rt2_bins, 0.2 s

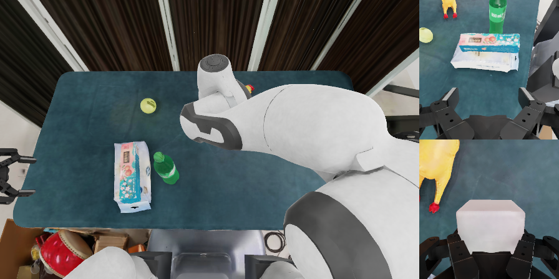R 508 -12 135, -1 0 -100, -60 -80 1, 59. L 275 487 263, 19 -58 -79, -95 -30 0, 85. Camera 124 -15 877, 41 2 -91, 3 -100 -1

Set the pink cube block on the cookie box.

0 121 167 147 127 130 102 199 128 128 128 128 128 128 1
